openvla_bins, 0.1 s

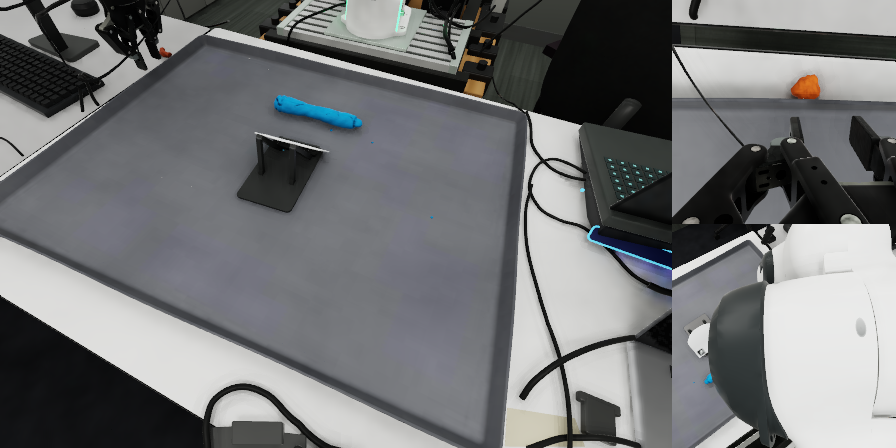R -390 -343 666, -8 52 85, 37 -77 51, 41. Camera 418, 2 -56 -83

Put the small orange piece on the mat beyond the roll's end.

125 128 129 127 128 128 132
